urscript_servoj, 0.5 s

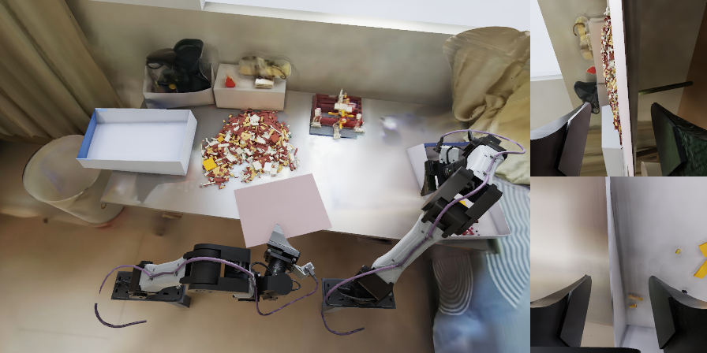R joints -43 129 108 -66 -13 -43, 321 -586 44, 19 12 -97, 2 -99 -12, 60. L joints -90 137 50 68 -69 73, 172 -68 9, 94 -33 -11, -10 6 -99, 62. Camera -122 -21 932, 48 0 -88, 3 -100 2
servoj([-0.7432, 2.2442, 1.8828, -1.1519, -0.2250, -0.7474]) # right
rq_move(79) # right
servoj([-1.5624, 2.3940, 0.8710, 1.1895, -1.2125, 1.2782]) # left
rq_move(74) # left

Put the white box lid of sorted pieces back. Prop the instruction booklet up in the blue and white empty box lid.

servoj([-0.7278, 2.2555, 1.8578, -1.0790, -0.2167, -0.7115]) # right
rq_move(255) # right
servoj([-1.5384, 2.4104, 0.8940, 1.2035, -1.1527, 1.3044]) # left
rq_move(254) # left
